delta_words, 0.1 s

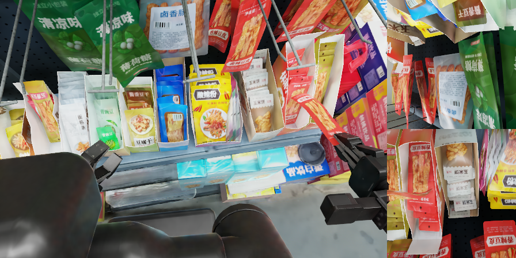R 318 493 159, -15 51 85, -5 -86 51, 6. L -171 523 148, 59 0 81, 0 -100 0, 90. Camera 753, 1 94 35, 100 -1 0

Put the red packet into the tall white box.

R up 1 near 9 tipaway 3 ccw 2 tipleft 4 close 6 L right 0 tipaway 0 open 1
